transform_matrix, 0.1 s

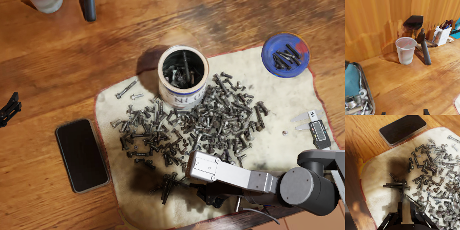R 275 -30 57, 26 60 -76, 92 -38 1, 13. L 466 331 127, 79 -21 -58, -25 -97 1, 70. Camera 115 37 1056, 29 -3 -96, -12 -99 0
right matrix: 0.285 0.923 0.257 0.275 0.705 -0.384 0.596 -0.030 0.649 0.011 -0.761 0.057; gripper: 0.013
left matrix: 0.562 -0.249 0.789 0.466 -0.135 -0.968 -0.209 0.331 0.816 0.011 -0.578 0.127; gripper: 0.070

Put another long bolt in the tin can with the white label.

right matrix: 0.291 0.920 0.262 0.272 0.697 -0.391 0.600 -0.032 0.655 0.008 -0.755 0.050; gripper: 0.012
